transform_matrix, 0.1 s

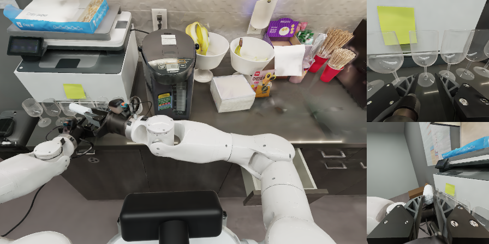R 436 262 249, 44 89 -10, 87 -45 -20, 13. L 562 355 47, 92 -15 -36, -17 -99 0, 35. Camera -5 1 756, 61 -6 -79, -5 -100 4
right matrix: 0.224 0.870 0.439 0.436 -0.003 -0.450 0.893 0.262 0.975 -0.201 -0.099 0.249; gripper: 0.013
left matrix: 0.354 -0.165 0.920 0.562 -0.058 -0.986 -0.155 0.355 0.933 0.001 -0.359 0.047; gripper: 0.035

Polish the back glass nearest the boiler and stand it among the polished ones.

right matrix: 0.224 0.869 0.441 0.436 -0.003 -0.452 0.892 0.262 0.975 -0.201 -0.099 0.249; gripper: 0.000
left matrix: 0.349 -0.108 0.931 0.535 -0.037 -0.994 -0.102 0.408 0.937 0.001 -0.351 0.057; gripper: 0.036
